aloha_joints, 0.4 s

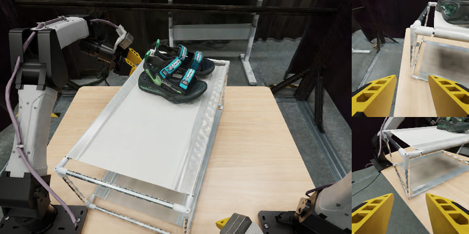R joints 145 87 46 -68 68 109, -66 -77 140, 63 69 -36, 74 -67 1, 55. L joints -2 144 132 -73 64 82, 495 142 134, 1 -90 -44, -100 -2 3, 56. Camera -163 -26 548, 69 4 -72, 3 -100 -2
[-0.040, 2.515, 2.300, -1.268, 1.116, 1.439, 0.59, 2.524, 1.510, 0.807, -1.191, 1.190, 1.911, 0.59]

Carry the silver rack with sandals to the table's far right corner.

[-0.086, 2.501, 2.254, -1.160, 1.113, 1.361, 0.46, 2.403, 1.462, 0.766, -0.944, 1.207, 1.625, 0.46]
